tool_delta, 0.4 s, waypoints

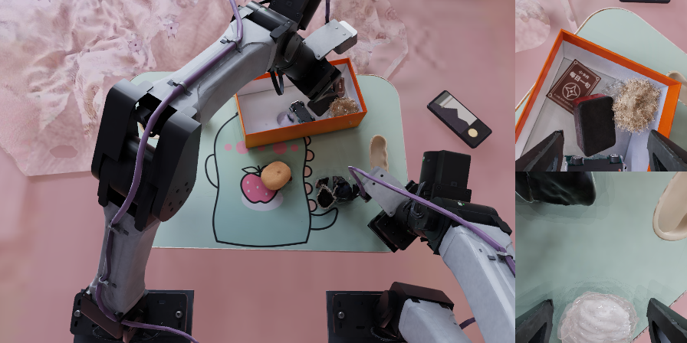R 256 694 133, -2 97 24, 71 -15 68, 63. L 126 611 377, 58 81 12, 51 -24 -82, 56. Camera 714, 0 95 30, 100 0 0

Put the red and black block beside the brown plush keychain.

R502501499500500499501 L463486556503500486501
